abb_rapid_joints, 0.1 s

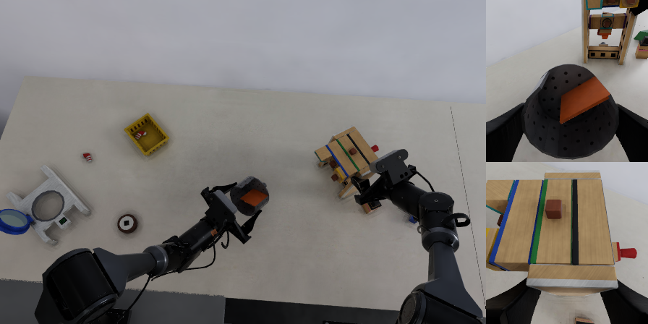R joints -20 96 -56 61 42 -97, 397 -333 153, 59 37 -71, 53 -85 0, 63. L joints -47 109 -38 -9 -44 12, 323 -29 113, 69 -62 -38, -70 -70 -12, 87. Camera 71 -36 966, 39 2 -92, 6 -100 0
T_ROB_R: MoveAbsJ [-20.5,95.9,-55.6,60.7,42.1,-96.8], vmax, fine, tool0;
T_ROB_R: g_MoveTo 63.2;
T_ROB_L: MoveAbsJ [-46.8,108.7,-38.1,-8.9,-44.4,12.2], vmax, fine, tool0;
T_ROB_L: g_MoveTo 87.0;

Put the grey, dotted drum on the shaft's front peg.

T_ROB_R: MoveAbsJ [-20.6,95.6,-55.6,60.2,41.9,-96.8], vmax, fine, tool0;
T_ROB_R: g_MoveTo 22.2;
T_ROB_L: MoveAbsJ [-48.1,123.8,-53.2,0.1,-58.0,12.1], vmax, fine, tool0;
T_ROB_L: g_MoveTo 45.9;
